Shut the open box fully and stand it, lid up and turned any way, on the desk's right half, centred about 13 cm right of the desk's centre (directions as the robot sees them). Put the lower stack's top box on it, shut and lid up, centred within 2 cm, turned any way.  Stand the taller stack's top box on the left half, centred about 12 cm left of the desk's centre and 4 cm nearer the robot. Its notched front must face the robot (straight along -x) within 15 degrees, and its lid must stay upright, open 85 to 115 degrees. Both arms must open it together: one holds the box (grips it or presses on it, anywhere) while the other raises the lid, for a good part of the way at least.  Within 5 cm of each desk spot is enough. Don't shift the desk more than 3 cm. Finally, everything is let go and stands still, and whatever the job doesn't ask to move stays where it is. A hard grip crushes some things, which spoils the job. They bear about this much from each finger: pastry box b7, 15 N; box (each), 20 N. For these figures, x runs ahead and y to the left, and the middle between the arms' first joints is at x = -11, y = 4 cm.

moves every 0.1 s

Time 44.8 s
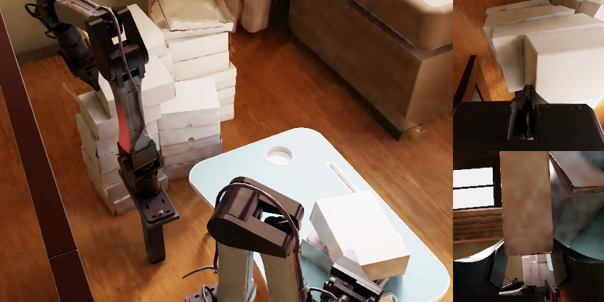C544 R563742422557511581492599492060 L415730552514596525586476545000

hold
hold
hold
hold
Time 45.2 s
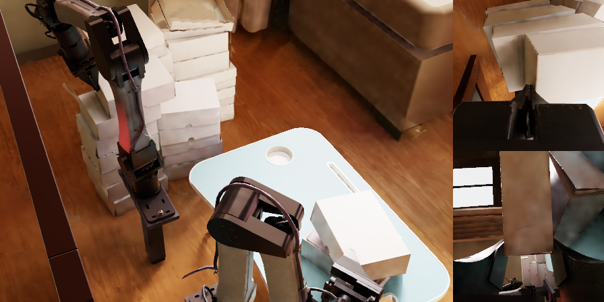C544 R563742422557511581493599492060 L414730552514596525586476546000

R499504505 L493490497
R497508511 L487481494
R496512512 L489466495
R495514511 L493456497
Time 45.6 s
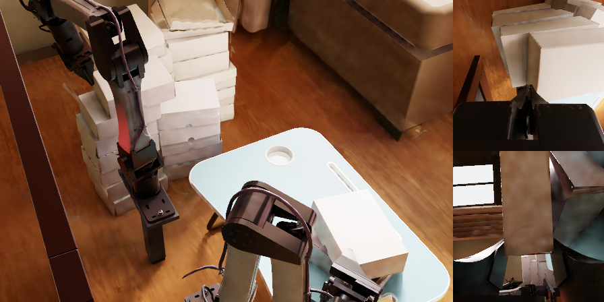C544 R562744424556510582492599493060 L411723552511595528586477546000

R498512506 L501459496497502497500
R500511503498503499500 L519476497495504503514
R500512503498503499500 L534491498495506510508
R499510503498503500500 L531498498495505509500
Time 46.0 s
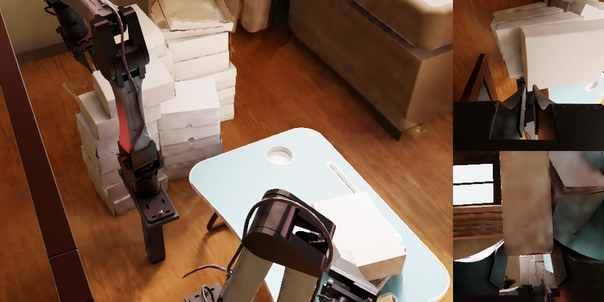C544 R562746425556509583494600493060 L418715552508596525590482540009

R498507503498503501500 L530496500501503514500
R498506502499503502500 L524496504505500519505
R498506502499503503528 L532502506506502521511
R498506502499503503528 L535500512508505523509
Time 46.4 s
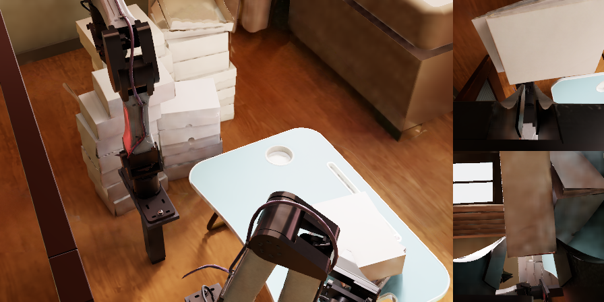C544 R562747425556509583495600492077 L432715550495596527595496531014

R498506502499503503519 L518499513508500518500
R498505502499503503500 L516501515505502518507
R499503502 L518503515503504518507
R500502501 L529503515503510520510
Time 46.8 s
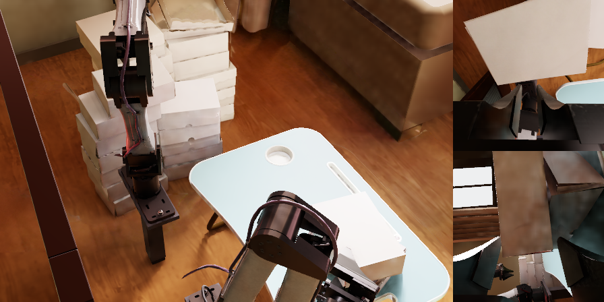C544 R562748425557511581492599492087 L442716552482594530597512521023

L532501513504512520506
R497499487498505501500 L530499512506512520510
R493499474497509503500 L529498511507512520506
R491497464495514505500 L528498511508512520510
